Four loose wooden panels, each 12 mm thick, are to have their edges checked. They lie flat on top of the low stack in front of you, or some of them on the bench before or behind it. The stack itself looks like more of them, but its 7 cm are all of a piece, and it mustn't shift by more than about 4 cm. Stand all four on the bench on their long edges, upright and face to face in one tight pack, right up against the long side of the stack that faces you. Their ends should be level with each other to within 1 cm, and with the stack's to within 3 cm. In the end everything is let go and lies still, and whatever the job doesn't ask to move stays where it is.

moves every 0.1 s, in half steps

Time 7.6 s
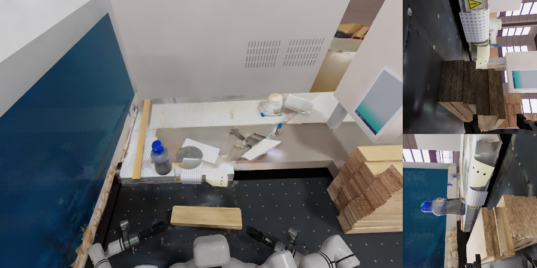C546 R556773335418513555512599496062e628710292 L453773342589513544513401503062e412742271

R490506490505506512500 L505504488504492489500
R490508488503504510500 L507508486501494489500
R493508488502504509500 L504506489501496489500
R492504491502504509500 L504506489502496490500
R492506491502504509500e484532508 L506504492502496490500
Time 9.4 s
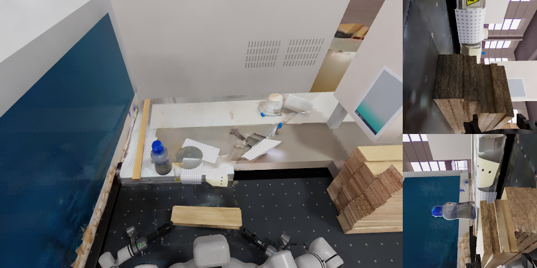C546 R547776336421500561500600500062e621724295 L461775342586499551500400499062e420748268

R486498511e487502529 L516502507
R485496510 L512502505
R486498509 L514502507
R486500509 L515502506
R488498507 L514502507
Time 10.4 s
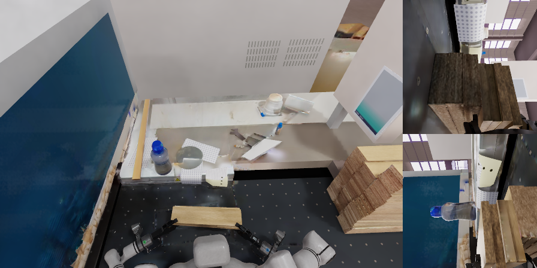C546 R542776340421500561500600500062e618725301 L466775345586499551500400499062e423750267

R498498501500498500460 L503502500498500501460
R500500500500498500460 L503502500497500500460
R500498500500500500460 L502500499500500500460
R500498500500500500460 L502500499500502500460
R500498500500500500460 L502500499500502500460
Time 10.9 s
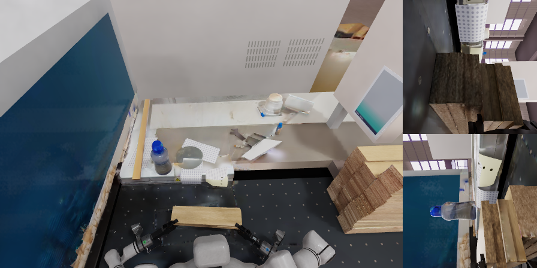C546 R542776340420500561500600500049e618724302 L466776345586500552500400500049e423750267

R500498500
hold
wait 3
R498484501484500500490 L502484499484500500490
R500468503468500503490 L500468497467500501490
R501462502463498502490 L501462492464500504490
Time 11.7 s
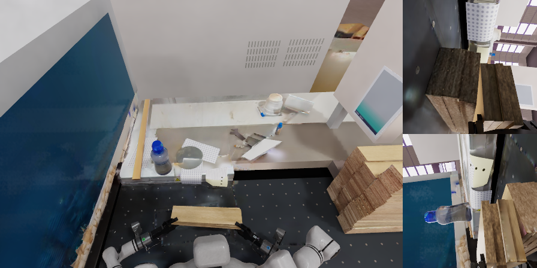C546 R542772340421509560499599483049e620716305 L466772345586509550500402517049e422748262

R500460500464498501490 L501460492467500504490
R499460498467500501490 L500460490468500503490
R500462497467500501490 L500460490468500503490
R499466496467500501490 L500462490468500503490
R499466496467500501490 L500464490468502503490
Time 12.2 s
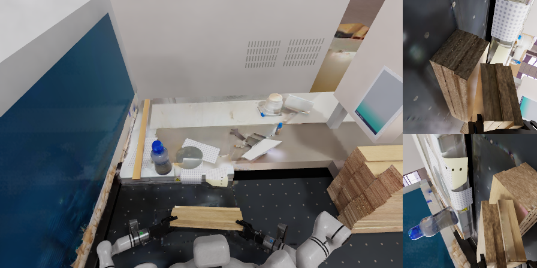C546 R542765337420528553497586450049e621693310 L466765342585528544502414550049e414741256

R499470493467498501490 L500468487468502503490
R499472493468498503490 L500470487468500503490
R498478491468500503490 L498474488468500503490
R496480493467500501490 L497478490468500503490
R498484494467500501490 L499484493468500503490
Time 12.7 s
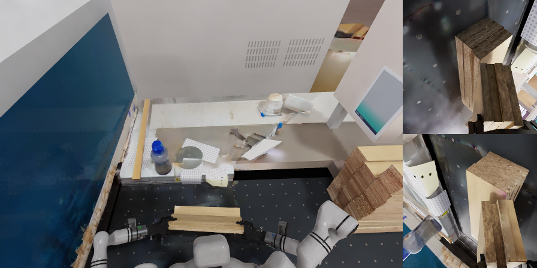C546 R542761333419543541496564423049e616674311 L466761337585543532504436576049e404732259

R498490494470498501490 L499488493468500503490
R496496495468498503490 L498494494467500501490
R496500495468498503490 L499498496467500501490e480476545
R497506500468498503490 L500506500467500501490
R498514504467500501490 L501512504466500502490
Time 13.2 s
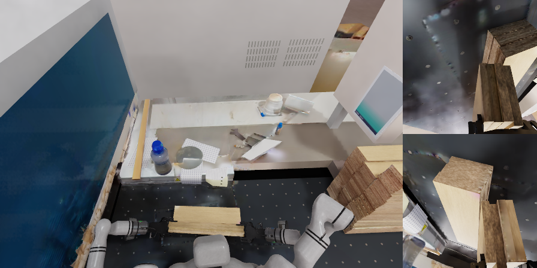C546 R542763330419553524494535406049e609666315 L466763335584552515505465593049e399725269

R495524509466498502490 L499520511466500502490
R496530514466498502490 L499528514466500502490
R497538518468498503490e473536543 L501536520467500501490
R497540521474498503490e478544539 L502538524473500502490
R500536518481500502490 L503532523480500501490
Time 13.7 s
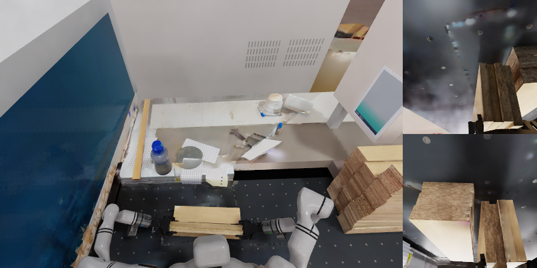C546 R542771333418556509494508400049e602671324 L466772338583556500505492600049e399723285

R499528514488500502490 L502524519487500500490
R497522515493500501490 L502518519493500498490
R499518514 L503516516496500498490
R499516511497498503490 L503512513
R499510508 L504506507497500500490
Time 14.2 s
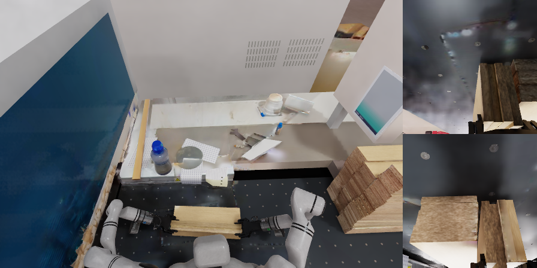C546 R542778337417556505494500400049e600679328 L466778341583556496505500600048e403725293

R499504508 L502502509
R498502510 L502500512
R499502511 L503500513
R499502508 L503500510
R499504508 L502502509
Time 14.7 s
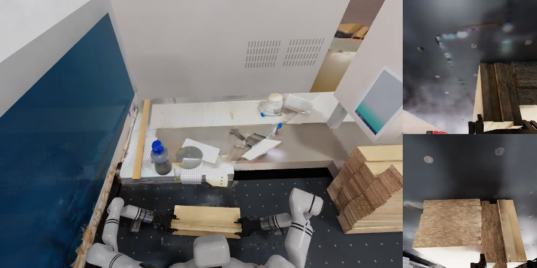C546 R542779338417556504494499400049e599680329 L466779343582556495506501600048e404725295

R499506508 L502504509
R498502507 L502502509
R499500506 L502498506
R499498506 L502496506
R499498506 L502496506
R499498506 L502496506
R499498506 L502496506
R499498506 L502496506
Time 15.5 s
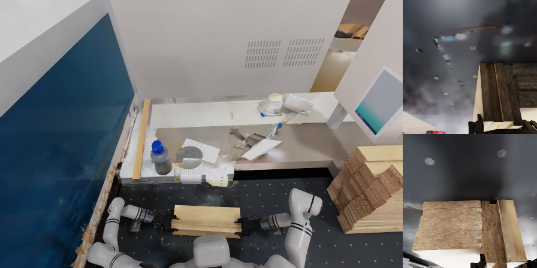C546 R542779339417556504495499400049e599681329 L466780343582556495506501600048e404725296

R498498504 L502496506
L501498504
L501498504
L501498504
L501498504
L501498502
L501498502
hold
R498500501500500500514 L501498502502498499514
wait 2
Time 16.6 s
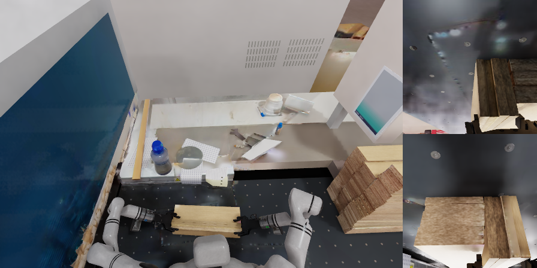C546 R541779340417555505495501400060e599681329 L467778344583555496505499600060e404725296

R506506495497502497493 L496506495497500503493
R506506495497502497491 L496506495497500503491
R503504495499500498494 L496504495498500501494
R505504496 L497504497
R505504496 L499504498
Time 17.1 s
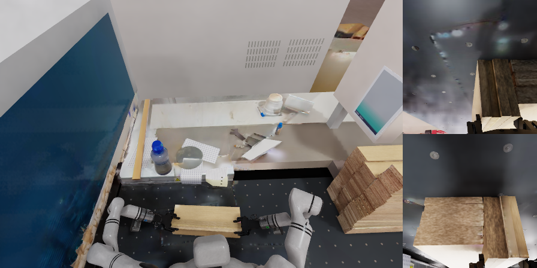C546 R541779340417555505495501400053e599681329 L466778344583556496505499600053e404725296

R505504496 L499506498
R505504496499500498509 L497504497498500501509
R505504493499502498509 L496504495498500501509
R504504492497502500506 L498504494498500501506
R502504490 L498504491
R506488492 L494488492
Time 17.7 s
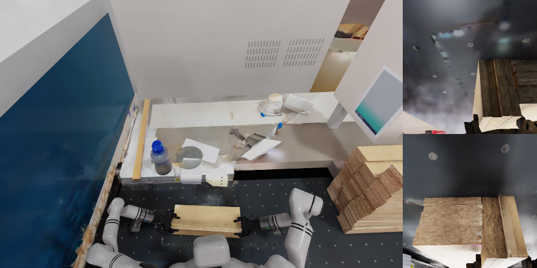C546 R542778339417555505494500400061e599679329 L466778343583556496505500600061e404724295

R509472492 L491472495
R510452497 L487454497
R513442497 L485446497
R516432500 L482434497
R517426499 L482426497
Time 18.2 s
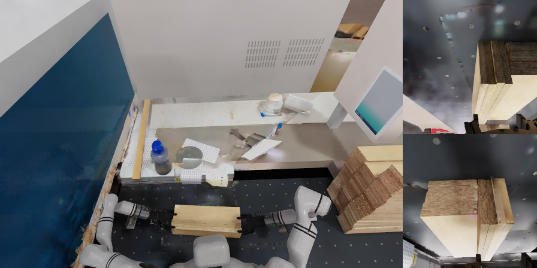C546 R545764338417555505494499400061e599669324 L463764343583555496505500600061e400719295

R509454498 L487458497
R502486499 L493490498
R502502496 L496504495
R503502497 L499504496
R503504497 L499504496
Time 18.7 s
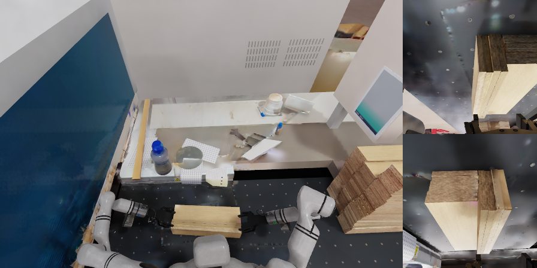C546 R545760339417555505494500400061e599664322 L463760343583556496505499600061e399716295

R502504496 L497504497
R502504496 L497504497
R503504497 L497504497
R502504496 L497504497
R502502496 L497504497
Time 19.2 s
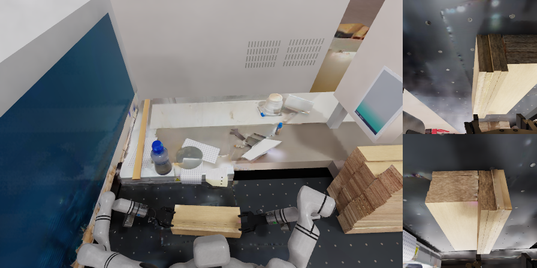C546 R545760339417555505494500400061e599664322 L463760343583556496505499600061e399716295

R502502496 L497504497
R502504496 L497504497
R502504496 L497504497
R505504496
R505504496
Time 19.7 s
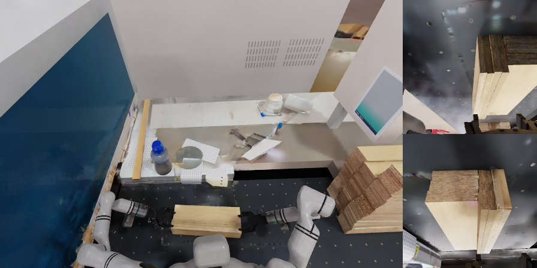C546 R545760339417555505494500400061e599664322 L462760343583556496505500600061e399716295

R502504496
R502504496
R502504496
R503504497
R503504497
R502504496
R502504496
R503504497
R503504497
R502504496
R502502496
R503502497
done
